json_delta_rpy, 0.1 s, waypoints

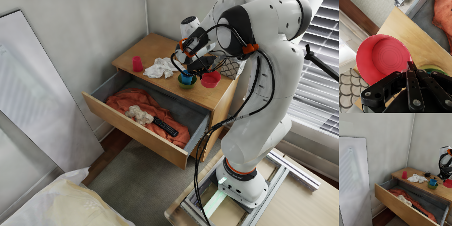R 432 -292 140, -18 -21 -96, 61 74 -28, 2. Camera -41 436 888, 44 -44 -78, -71 -70 0

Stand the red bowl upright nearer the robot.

{"arm": {"position": {"x": 2.8, "y": -2.0, "z": -55.3}, "rotation": {"roll": 0.4, "pitch": -0.8, "yaw": -0.2}, "grip": 0.00}}
